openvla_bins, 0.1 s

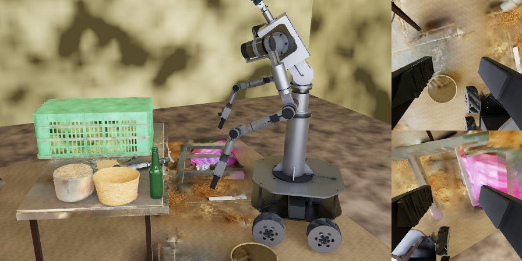R 183 -39 2841, -33 86 39, 20 -34 92, 72. L 98 269 2055, -31 86 40, 22 -35 91, 72. Base. Camera 890, 0 -94 -34

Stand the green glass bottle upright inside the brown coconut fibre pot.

128 128 128 128 128 128 255 128 128 128 128 128 128 255 132 128 126
